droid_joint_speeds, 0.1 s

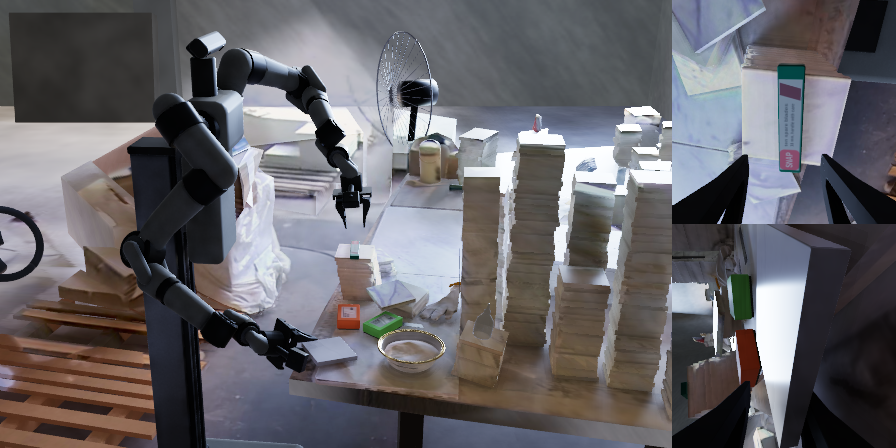R joints 48 18 35 -116 80 64 -23, 270 -223 17, 74 60 -32, -25 -20 -95, 30. L joints -62 52 -78 -129 13 67 -38, 343 107 203, 9 -4 -100, -99 -6 -9, 45. Camera 504 -1749 881, -11 93 -34, 99 11 0

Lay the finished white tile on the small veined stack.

[-0.01, -0.03, 0.00, -0.04, 0.01, 0.01, 0.06, 1.00, 0.00, 0.00, 0.00, 0.00, 0.00, 0.00, 0.00, 0.49]
